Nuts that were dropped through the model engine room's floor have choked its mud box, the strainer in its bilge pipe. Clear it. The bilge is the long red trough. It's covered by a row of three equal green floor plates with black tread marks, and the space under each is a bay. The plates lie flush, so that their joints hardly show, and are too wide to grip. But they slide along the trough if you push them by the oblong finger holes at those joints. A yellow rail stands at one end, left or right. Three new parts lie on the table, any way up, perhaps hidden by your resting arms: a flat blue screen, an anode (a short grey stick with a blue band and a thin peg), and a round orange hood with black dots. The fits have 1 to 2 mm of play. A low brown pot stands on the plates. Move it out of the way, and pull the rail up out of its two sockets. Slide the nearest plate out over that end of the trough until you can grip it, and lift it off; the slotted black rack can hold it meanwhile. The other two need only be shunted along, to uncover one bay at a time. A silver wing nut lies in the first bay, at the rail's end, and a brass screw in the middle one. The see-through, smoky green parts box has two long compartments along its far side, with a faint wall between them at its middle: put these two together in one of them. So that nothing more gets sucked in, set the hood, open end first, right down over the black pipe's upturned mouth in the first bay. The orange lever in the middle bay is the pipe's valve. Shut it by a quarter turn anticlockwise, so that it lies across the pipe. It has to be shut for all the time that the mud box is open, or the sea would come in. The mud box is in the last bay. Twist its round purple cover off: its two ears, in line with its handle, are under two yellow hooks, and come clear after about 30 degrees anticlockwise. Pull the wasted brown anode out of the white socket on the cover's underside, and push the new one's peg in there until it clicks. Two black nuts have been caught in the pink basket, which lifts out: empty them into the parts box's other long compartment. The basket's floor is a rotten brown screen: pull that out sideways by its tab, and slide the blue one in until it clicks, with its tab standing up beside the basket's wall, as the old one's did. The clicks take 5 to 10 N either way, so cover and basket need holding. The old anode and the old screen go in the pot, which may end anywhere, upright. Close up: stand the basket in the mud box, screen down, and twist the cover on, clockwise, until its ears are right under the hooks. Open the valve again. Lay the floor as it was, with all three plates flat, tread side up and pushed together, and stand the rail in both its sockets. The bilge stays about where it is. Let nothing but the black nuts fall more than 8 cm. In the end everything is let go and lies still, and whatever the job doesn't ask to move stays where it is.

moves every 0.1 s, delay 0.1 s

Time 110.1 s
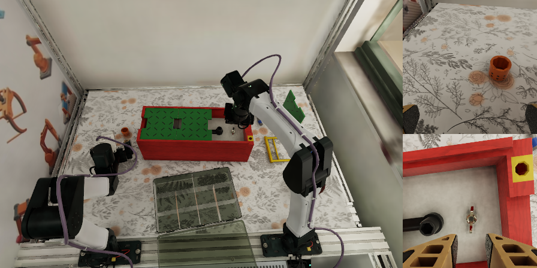C557 R535677385502595531599503486025 L413703376476543587597501525093

R502507501500501494500
R502507501500501494500
R502507501500501494500
R502507501500501494500
R502507501500501494500
R502507501500501494500
R502507500500501495500
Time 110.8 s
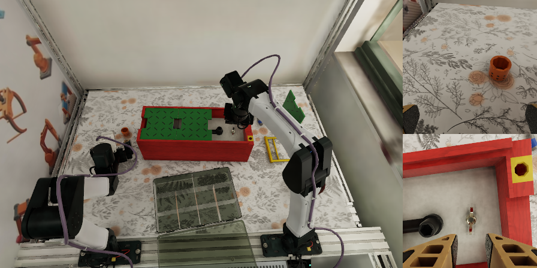C557 R535678385504595532599501485024 L413703376476543587597501525093

R503504500500501497500
R503501500
R502499501
R502499500
